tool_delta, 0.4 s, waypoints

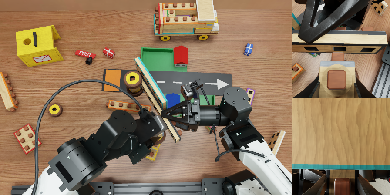R 56 656 182, -100 8 2, 8 100 -5, 31. L 24 657 133, 68 66 33, 49 -8 -87, 31. Camera 908, 1 94 34, 100 -1 0

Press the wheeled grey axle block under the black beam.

R500500500500500500486 L502501503499500500487
